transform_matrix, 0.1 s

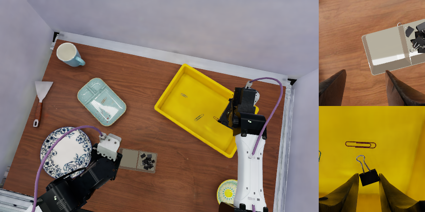R 513 -280 91, 33 -13 -93, -30 -95 3, 22. L 281 112 151, 57 -12 -81, -19 -98 1, 45. Camera 347 -47 882, 20 5 -98, 21 -98 0
right matrix: 0.894 -0.301 0.331 0.513 -0.273 -0.953 -0.130 -0.280 0.355 0.026 -0.935 0.091; gripper: 0.022
left matrix: 0.797 -0.188 0.575 0.281 -0.145 -0.982 -0.120 0.112 0.587 0.012 -0.810 0.151; gripper: 0.045

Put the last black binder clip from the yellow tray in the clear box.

right matrix: 0.901 -0.245 0.359 0.459 -0.218 -0.969 -0.113 -0.213 0.376 0.023 -0.926 0.144; gripper: 0.000
left matrix: 0.718 -0.363 0.594 0.266 -0.274 -0.932 -0.239 0.180 0.640 0.009 -0.768 0.181
